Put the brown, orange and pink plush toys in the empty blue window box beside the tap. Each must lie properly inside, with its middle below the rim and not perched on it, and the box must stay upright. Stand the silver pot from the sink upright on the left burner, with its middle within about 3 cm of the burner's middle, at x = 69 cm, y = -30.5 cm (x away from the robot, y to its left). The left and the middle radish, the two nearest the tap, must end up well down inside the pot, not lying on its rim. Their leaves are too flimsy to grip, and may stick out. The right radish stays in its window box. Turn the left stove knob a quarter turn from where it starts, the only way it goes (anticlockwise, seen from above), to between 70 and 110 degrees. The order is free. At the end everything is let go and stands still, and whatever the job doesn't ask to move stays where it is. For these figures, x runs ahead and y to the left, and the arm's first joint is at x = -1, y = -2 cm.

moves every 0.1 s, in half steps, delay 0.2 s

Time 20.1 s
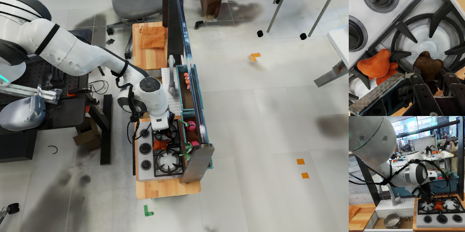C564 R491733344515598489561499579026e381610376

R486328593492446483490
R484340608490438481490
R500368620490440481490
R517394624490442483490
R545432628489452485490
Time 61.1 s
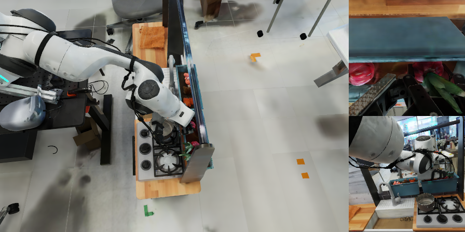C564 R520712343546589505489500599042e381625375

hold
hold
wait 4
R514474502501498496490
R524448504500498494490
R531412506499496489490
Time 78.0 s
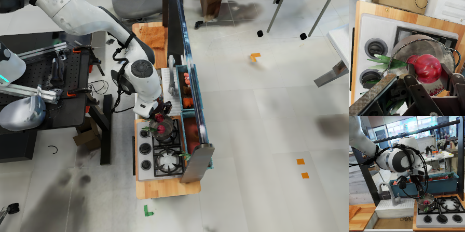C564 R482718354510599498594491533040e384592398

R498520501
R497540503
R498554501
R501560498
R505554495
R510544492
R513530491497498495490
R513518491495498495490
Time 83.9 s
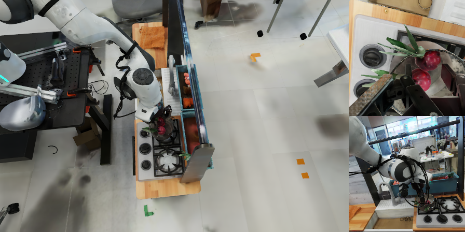C564 R482729355511599498594491534048e385599398

R498496499
hold
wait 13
R501470498
R501438498
R486398498501500502507
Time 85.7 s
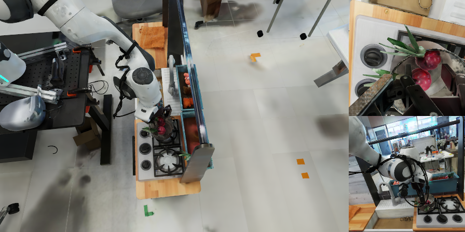C564 R482728355511599498594491533048e385598398

R468368502501498502507
R432352509503498505521
R401348516502498507515
R381352521502496507526
R374360525502494507517
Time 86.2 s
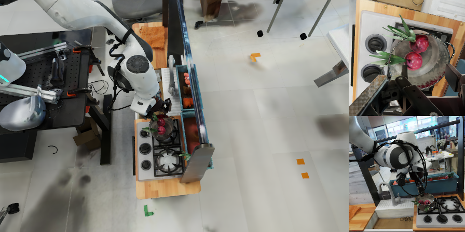C564 R481710353513599497594488531062e381585400

R386382524502492507521
R401402522502490507514
R432438515503490505505
R457468507501490504500
R477486502499492504500
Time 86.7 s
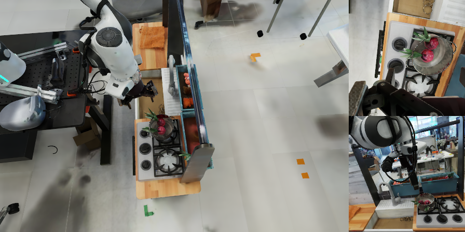C564 R465687356512599498595489530091e368562404

R489496495497492503500
R498498493497492503500
R504496493497492503500
R506492491495492503500
R507492489496492501500
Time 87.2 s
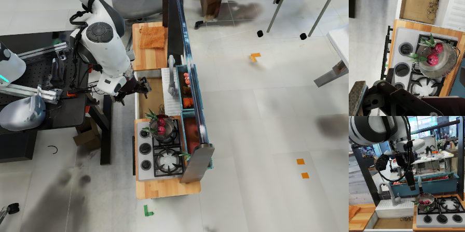C564 R460685358511599499595490530091e364557404

R507492489498492501500
R507492489498492501500
R507492489498492501500
R507492489498492501500
R507492489498492501500
R507492489498492501500
R507492489498492501500
R506494491498494501500
R505496495
R505498497
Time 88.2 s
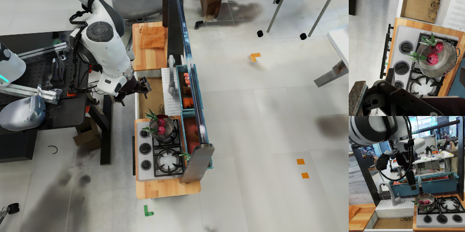C564 R460685357511599498594490532091e364557405

R504498499
R504498499
R504498499
R504498499
R504498499
R504500499
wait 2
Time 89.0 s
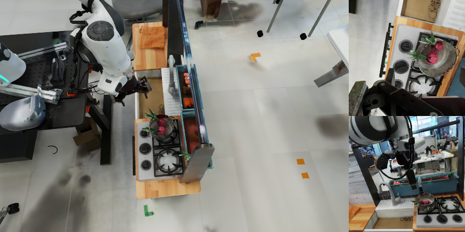C564 R460684357511599498594491534091e364557404

R501504496
R501504496
R501504496
R503504497
R502504499
R502504499
R502504501
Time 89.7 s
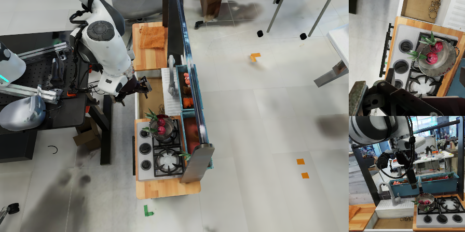C564 R460684357510599498594491534091e364557404

R502504501
R502504501
R502504501
R502504501
R502504501
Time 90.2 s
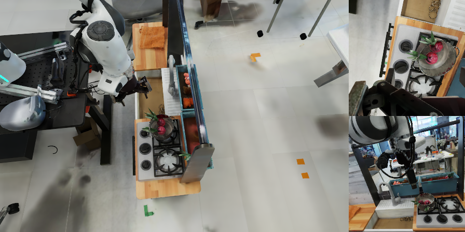C564 R460684357510599498594491534091e364557404

done
